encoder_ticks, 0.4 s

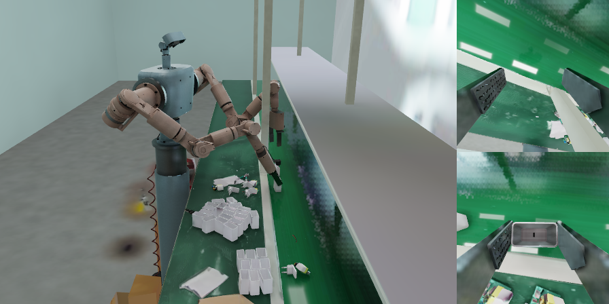R joints -45 113 52 -53 3 72 21, 541 81 52, 45 23 -86, 42 -91 -2, 56. L joints -128 -106 85 -105 24 137 -29, 440 422 130, 6 0 -100, 66 -75 4, 82. Camera 942 -1739 873, -32 88 -34, 94 34 0
1532,3336,2640,1440,2084,2872,2285,56,587,841,3017,859,2323,3605,1720,82

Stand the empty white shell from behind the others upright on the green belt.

1536,3336,2639,1449,2084,2868,2277,51,587,841,3017,859,2323,3605,1720,82
